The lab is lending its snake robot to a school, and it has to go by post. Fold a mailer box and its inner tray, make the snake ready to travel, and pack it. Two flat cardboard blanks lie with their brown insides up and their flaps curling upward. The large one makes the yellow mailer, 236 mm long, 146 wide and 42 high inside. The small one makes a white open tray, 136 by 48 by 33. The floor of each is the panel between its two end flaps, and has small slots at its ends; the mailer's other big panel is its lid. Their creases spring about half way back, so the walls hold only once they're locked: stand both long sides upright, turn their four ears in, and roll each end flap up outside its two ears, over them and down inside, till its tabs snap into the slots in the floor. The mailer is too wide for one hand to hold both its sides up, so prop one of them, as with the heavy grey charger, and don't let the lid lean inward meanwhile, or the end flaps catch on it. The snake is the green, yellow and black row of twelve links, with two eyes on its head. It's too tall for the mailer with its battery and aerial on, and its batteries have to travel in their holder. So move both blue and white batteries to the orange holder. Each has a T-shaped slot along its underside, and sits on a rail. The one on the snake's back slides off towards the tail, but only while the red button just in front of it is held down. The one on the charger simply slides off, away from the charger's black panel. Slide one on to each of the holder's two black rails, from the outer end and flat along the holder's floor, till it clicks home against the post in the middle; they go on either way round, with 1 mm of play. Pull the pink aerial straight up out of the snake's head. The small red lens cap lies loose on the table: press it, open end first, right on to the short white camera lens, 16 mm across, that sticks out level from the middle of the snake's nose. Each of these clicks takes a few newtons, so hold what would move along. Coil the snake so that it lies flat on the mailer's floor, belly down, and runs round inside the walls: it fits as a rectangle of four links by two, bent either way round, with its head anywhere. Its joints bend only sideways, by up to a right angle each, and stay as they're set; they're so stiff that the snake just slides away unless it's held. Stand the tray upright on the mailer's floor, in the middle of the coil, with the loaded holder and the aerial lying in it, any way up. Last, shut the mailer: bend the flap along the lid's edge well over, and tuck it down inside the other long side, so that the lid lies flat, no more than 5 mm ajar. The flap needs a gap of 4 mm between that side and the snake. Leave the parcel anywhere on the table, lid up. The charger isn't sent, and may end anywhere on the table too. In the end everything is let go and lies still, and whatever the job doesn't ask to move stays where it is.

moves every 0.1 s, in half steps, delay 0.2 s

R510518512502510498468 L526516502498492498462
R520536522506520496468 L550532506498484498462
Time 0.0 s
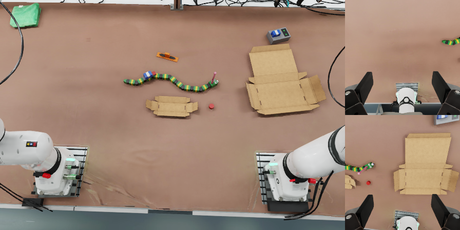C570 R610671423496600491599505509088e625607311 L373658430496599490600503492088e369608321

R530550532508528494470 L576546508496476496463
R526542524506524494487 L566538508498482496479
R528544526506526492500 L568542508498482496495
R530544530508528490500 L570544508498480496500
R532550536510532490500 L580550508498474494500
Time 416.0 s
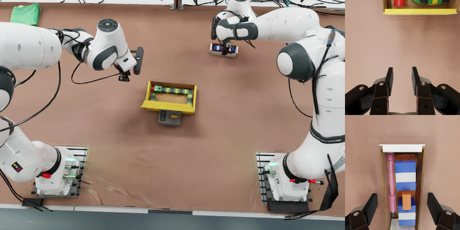C570 R572771449501600500514500599078e607644351 L445744389500600500489500401032e387607312

L502506506
L504506506
L504504506
L506500506
L506498506
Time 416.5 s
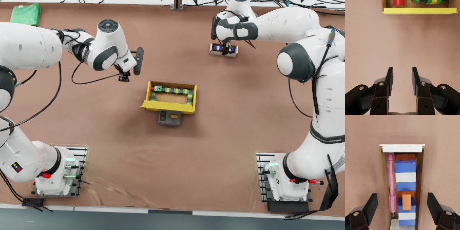C570 R572771449501600500514500599078e607644351 L444745389500600500489500401032e387608312

L504498504
hold
hold
hold
R500500502500500502460
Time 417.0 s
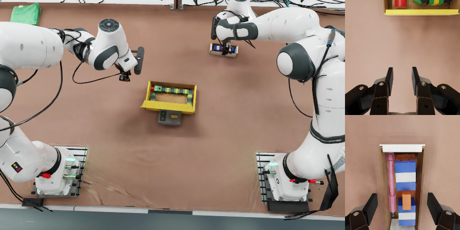C570 R572771449501600500514500599078e607644351 L445745390500600500489500401032e388608313

R500500502500500502460
R500500502500500502460
R500500502500500502460
R500502502500500502460
R500500502500500502460
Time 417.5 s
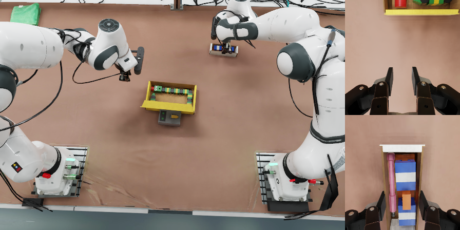C570 R572770449501600500514500599051e607644351 L445745390500600500489500401032e388608313

R500500502500500502460
hold
hold
hold
hold
R496500500
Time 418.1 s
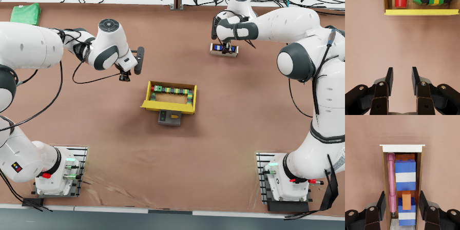C570 R573770449501600500514500599051e607644351 L445745390500600500489500401032e388608313

R496502498
R496502498
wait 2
R498472500
R498444500
R496430496
R496426488
R482438466
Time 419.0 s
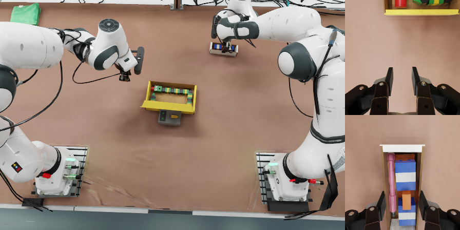C570 R572767450499600501514499599051e607642350 L445745390500600500489500401032e388608313

R468452446
R452466428
R444472418496502496490
R439472414498502494490
R456476434500504494490
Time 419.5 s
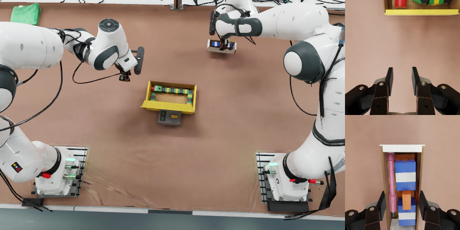C570 R565759443498600500512500599051e607636346 L445745390500600500489500401032e388608313

R458476436500504494490
R458478438502504494490
R452478434502504494490
R462480446504504494490
R460480444504504494490
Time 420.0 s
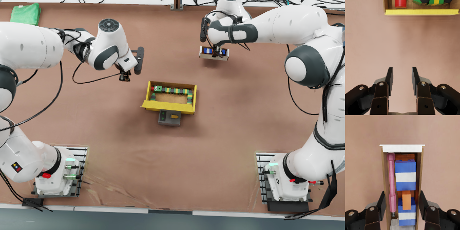C570 R553756431498600498511502599051e604631340 L445745390500600500489500401032e388608313

R460482442504504494490
R454482436504504494490
R464484448504502494490
R462484446504502494490
R460486446506502494490
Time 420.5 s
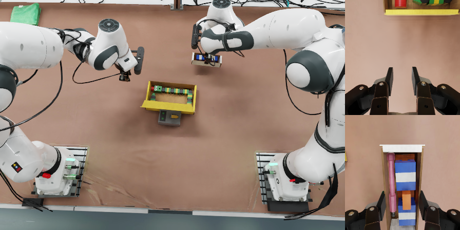C570 R542754419497600497512503599051e601627335 L445745390500600500489500401032e388608313

R452486440506504492490
R464486452506504492490
R460488448506502492490
R458488448506502494490
R452488442506502494490
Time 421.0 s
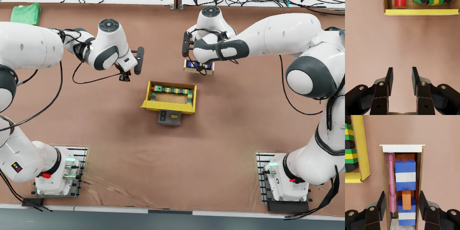C570 R533754409498600497511503599051e598625331 L445745390500600500489500401032e388608313

R464488454506504494490
R460488452506504494490
R458490450506502494490
R452490444506502494490
R462492456506502494490
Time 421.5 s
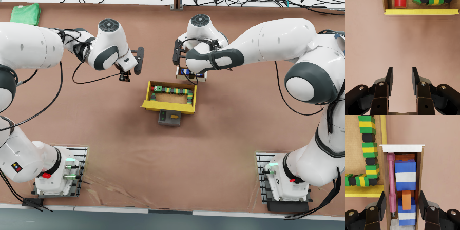C570 R522753398498600497511503599051e595624327 L445745390500600500489500401032e388608313

R458490454508502494490
R456490452508504494490
R450490446508504494490
R446494442506502496490
R448496446506502496490
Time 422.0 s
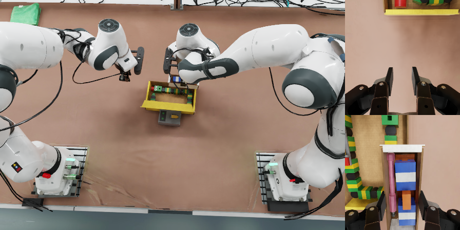C570 R511753386499600497511503599051e592624324 L445745390500600500489500401032e388608313

R460498460506502496490
R470504472508504494490
R476510482508504494490
R478516488508504494490
R480518492506502496490
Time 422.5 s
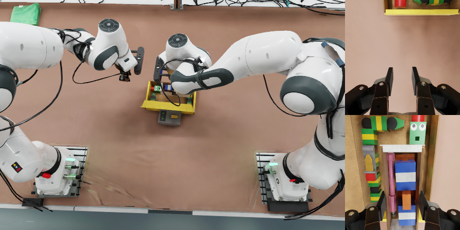C570 R503753376499600497511503599051e589624322 L445745390500600500489500401032e388608313

R480518496506502496490
R482516500506502496490
R482514500506504496490
R480512500506504496490
R478512502508504496490
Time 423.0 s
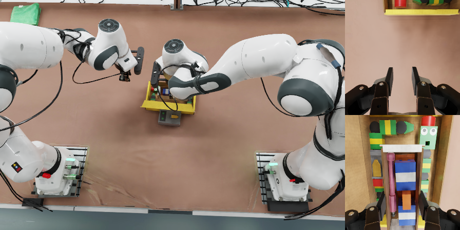C570 R500755372499600497511503599051e587625321 L445745390500600500489500401032e388608313

R480510504508502496490
R484508508508502496490
R486506512506502496490
R488504516506504496490
R490504518506504496490
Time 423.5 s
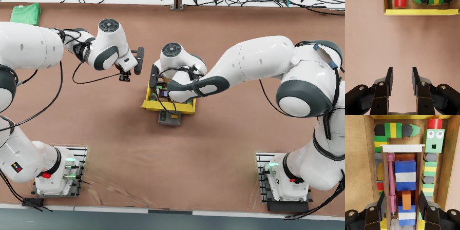C570 R499756370499600497510503599051e586626321 L445745390500600500489500401032e388608313

R490504518506504496490
R490504514506502498490
R494504510
R498502506
R502500504
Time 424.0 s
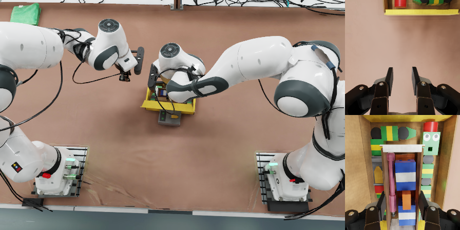C570 R498757372500600499512501599051e585626321 L445745390500600500489500401032e388608313

R504498502
R504496500
R504496500
R504496498
R502496498
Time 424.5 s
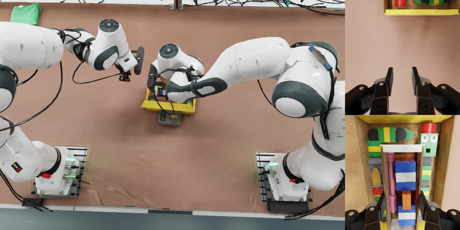C570 R497757372500600500512500599051e584627321 L445745390500600500489500401032e388608313

R502496498
R502496498
R502496498
R502510496
R502524496498498498490
R502536496
R502548496
R500542498
R496542500
R492538504
R490536504
R490528506
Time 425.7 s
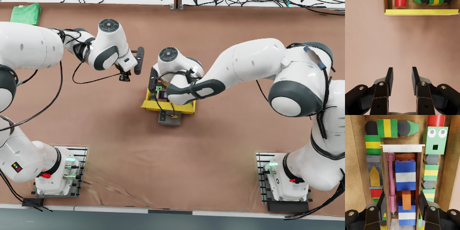C570 R499763371502600499511501599051e583629322 L445745390500600500489500401032e388608313

R490528506
R490526506
R490528506
R488530504
R488530504
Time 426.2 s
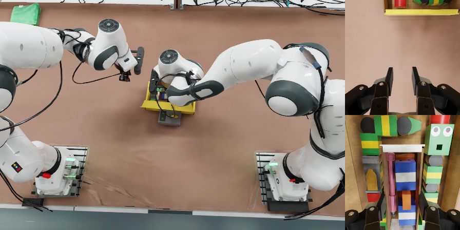C570 R499766371502600499511501599051e582631323 L445745390500600500489500401032e388608313

R488524506
R488518506
R490516504
R490514502
R490514502
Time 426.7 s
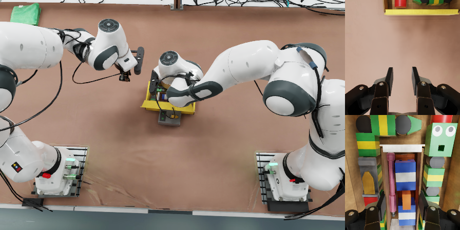C570 R499768371502600499511501599051e581632324 L445745390500600500489500401032e388608313

R492512502
R494510502
R496506500
R498506500
R498506500
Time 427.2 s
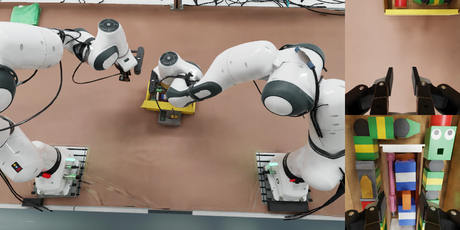C570 R498769372501600500511500599051e580633324 L445745390500600500489500401032e388608313

R498506500
R498506500
R500506500
R500506498
R500506498
R500506498
R500506498
R500506498500500502514
R500506498500500502513
R500506498500500502513
R500504498500500500507
R502478492
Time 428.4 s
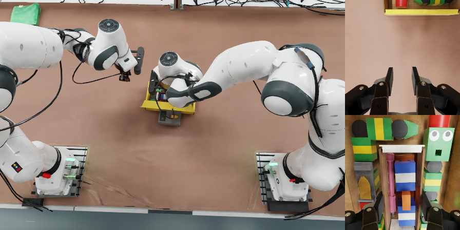C570 R497770373500600500511500599064e580633324 L445745390500600500489500401032e388608313

R502456494
R504432504
R506408514
R516382518492500502500
R526364518484500506500
R536348510472500514500
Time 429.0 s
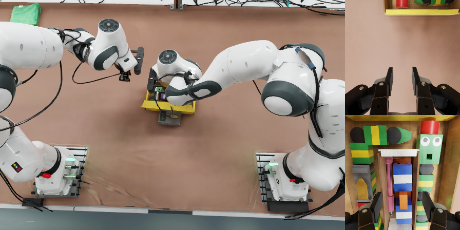C570 R496764375500600501512499599064e582631324 L445745390500600500489500401032e388608313

R542338500464500520500
R542336482464498520500
R540340464466498520500
R532358444470496518500
R526374430472496516500
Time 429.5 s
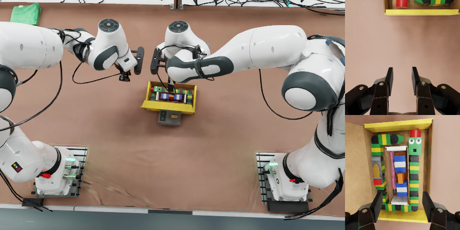C570 R499740378490598484514517597064e592623323 L445745390500600500489500401032e388608313

R526404420478496514500
R530428416480496512500
R533454410486496510500
R537472406488496508500
R536478424492494506500
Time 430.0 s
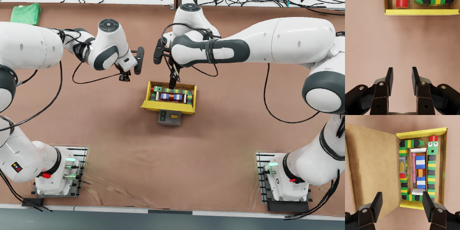C570 R499726368482594472514531594064e599616319 L445745390500600500489500401032e388608313

R534486434496496506500
R530490442498496506500
R528492444498496506500
R528490448498496506500
R526486454498498508500
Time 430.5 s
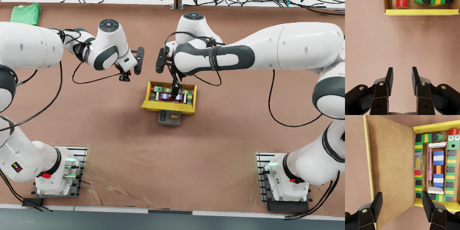C570 R501728357482593468513534593064e602614314 L445745390500600500489500401032e388608313

R526484462498498508500
R526482466498496506500
R526484466500496506500
R524484466500496506500
R524484466500496506500
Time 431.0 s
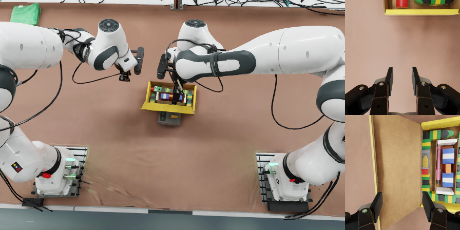C570 R502729353481593467513535593064e602612313 L445745390500600500489500401032e388608313

R524482470498496506500
R524480476500498506500
R522478482500498506500
R522478484500496506500
R520478484500496506500
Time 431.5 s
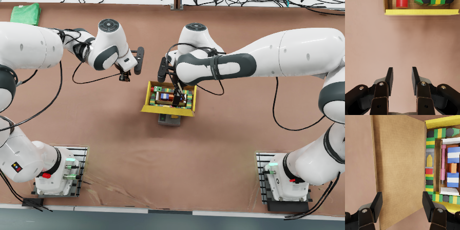C570 R502730350481593467513535593064e603612311 L445745390500600500489500401032e388608313

R520478484500496506500
R520478488
R516480492
R508484498
R502492500
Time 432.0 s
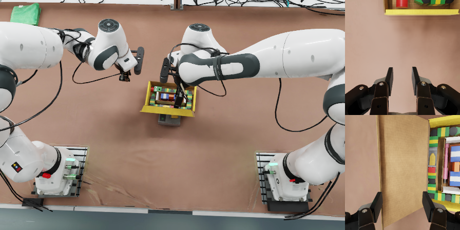C570 R505728348479592467510536593064e605610310 L445745390500600500489500401032e388608313

hold
R496504502
R494504502
R494504502
R494504502
R494504502
R494504502
R494504502
R494502502
R494500504
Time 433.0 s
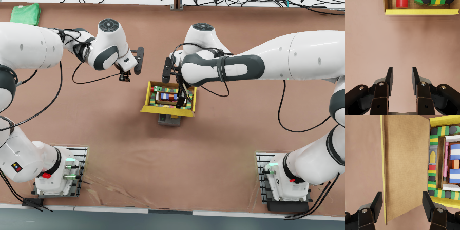C570 R506727348479592467510535593064e606609308 L445745390500600500489500401032e388608313

R494498504
R494498504
R496498502
hold
hold
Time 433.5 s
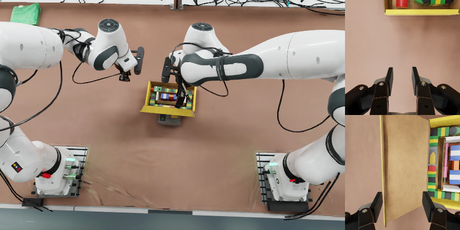C570 R505727348479592467510536593064e606610308 L445745390500600500489500401032e388608313

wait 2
R502496490506500498500
R502492484512500498500
R502492484512500498500
R508498482516502496500
R518504482518502494500
R522508480520504492500
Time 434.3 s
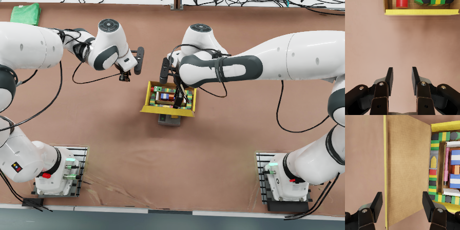C570 R503727347478592468508534593064e605610308 L445745390500600500489500401032e388608313

R524508478522504492500
R524506480522504492500
R524502482520504492500
R526498488516504494500
R524496494512504494500
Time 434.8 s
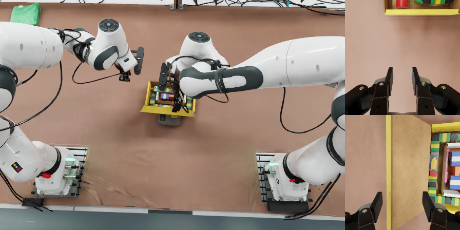C570 R502729344479595476508527596064e605609305 L445745390500600500489500401032e388608313

R524496498510504494500
R522496500510504494500
R522496500508504496500
R518494498508504496500
R514494496506502498500
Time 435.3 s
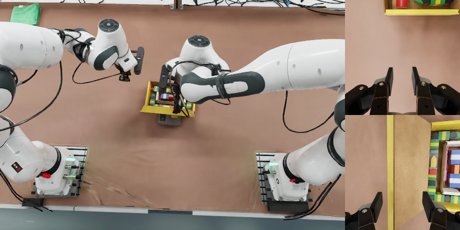C570 R503729343480596479509524597064e606608303 L445745390500600500489500401032e388608313

R510496498
R504498500
R502502504
R498504504
R496504504
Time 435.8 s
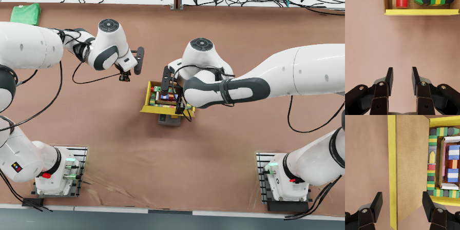C570 R505728342481596482510521597064e608607300 L445745390500600500489500401032e388608313

R494504500
R494504500
R494504500
R494504500
R494504500
R494504502
R494502502
R496502502
R496500502
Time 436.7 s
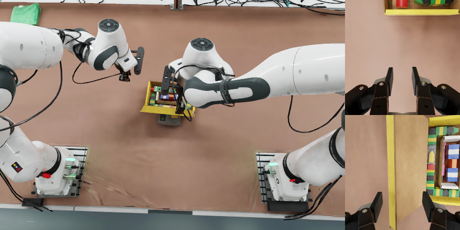C570 R506729343481596482511521597064e608607300 L445745390500600500489500401032e388608313

R496498502
R496496502
hold
hold
hold
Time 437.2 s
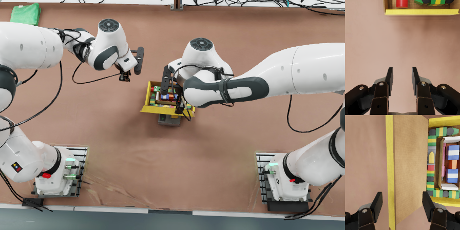C570 R505729343481596481511521597064e607607301 L445745390500600500489500401032e388608313

hold
hold
R496528492 L500500500500500500468
R490556488 L500500500500500500468
R486574484 L500500500500500500469
R484580482 L500500500500500500485
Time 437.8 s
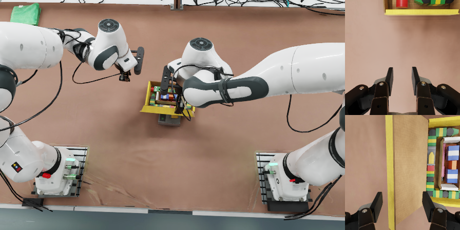C570 R505730343481596481510521597064e606608303 L445745390500600500489500401015e388608313

R488564490496502500500
R492542500492504500500
R496508524480504502500
R498482548470504504500
R502470570470504506500 L506504472498500496500
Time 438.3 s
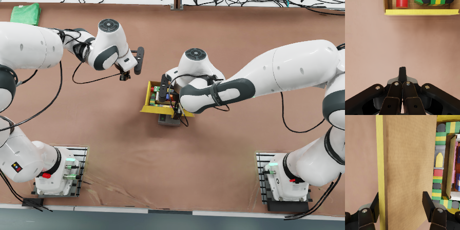C570 R503742341482596478509524597064e602611309 L445745390500600500489500401000e388608312

R502470584476504506500 L512506442498500492500
R500478570484502506500 L514506430498502492500
R496490562488502506500 L514504416500502490500
R496496560492502504500 L513500408502502488500
R496500554494502504500 L512498416502500488500
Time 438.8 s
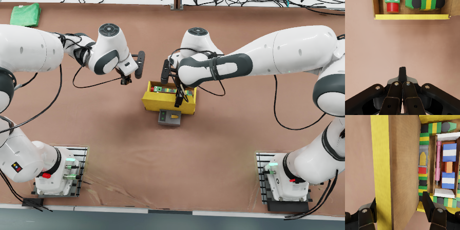C570 R505738356481593467510535593064e602615318 L447747382502600498489499401000e387607310

R500506564 L511496410502500488500
R504512572 L513498406500500488500
R504514568 L512498416500500488500
R506522570 L515498412502502488500
R506530574 L517498410502502488500
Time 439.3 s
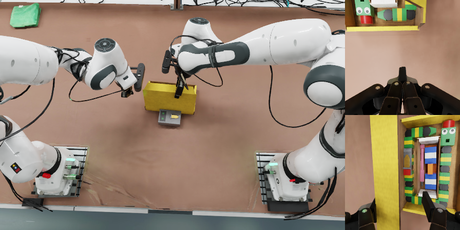C570 R505740367479592466511536593064e600619324 L450748366508600497488498401000e383605304

R504528564 L516498420502502488500
R504538564 L524500422502502488500
R504548566 L532500424502502488500
R502540554 L530500440502502490500
R502550552 L544502444502502492500
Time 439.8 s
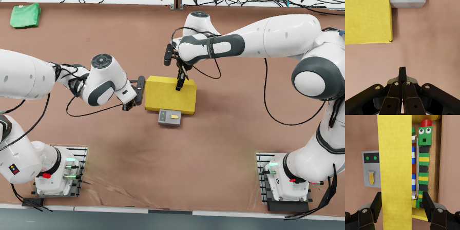C570 R507747380479592466511536592064e599626332 L454749352514599497487499401000e381603299

R502560550 L556504450
R500550540 L552504460
R498532528 L566510464
R498512518 L580518468
R496498512 L582520476
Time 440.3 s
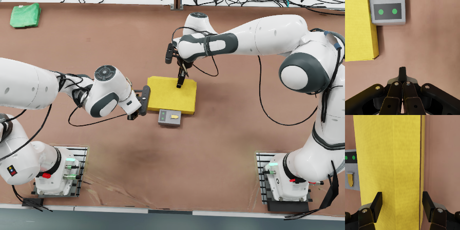C570 R507757387480592465511538592064e596633338 L461749342517598497485500401000e383603297

R498490508 L592526475
R498490506 L600532477
R500490504 L592530481
R502492502 L596532479
R502494500 L600532477
